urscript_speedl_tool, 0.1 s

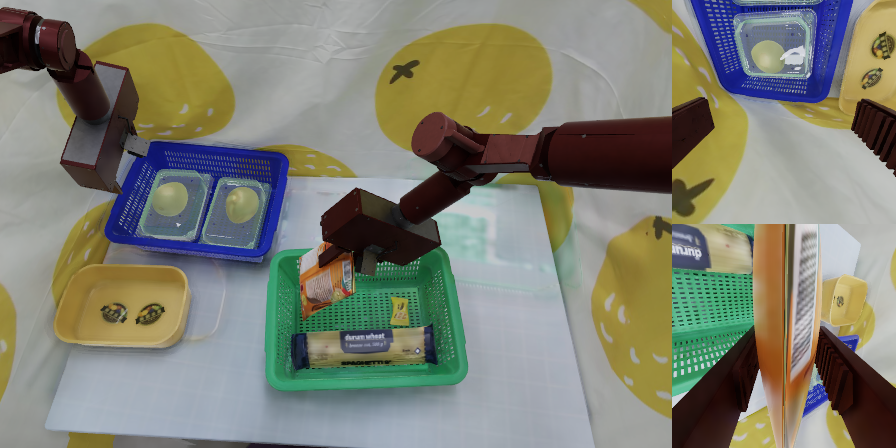R -2 667 330, -60 80 -5, -80 -60 -4, 33. L -359 592 480, -21 95 24, -12 21 -97, 92. Camera 890, 0 86 52, 100 0 0

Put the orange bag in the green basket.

speedl(in_tool([0.017, -0.016, -0.010, 0.00, 0.00, 0.00]), a=5) # right
rq_move(175) # right
speedl(in_tool([0.000, 0.000, 0.000, 0.00, 0.00, 0.00]), a=5) # left
rq_move(1) # left
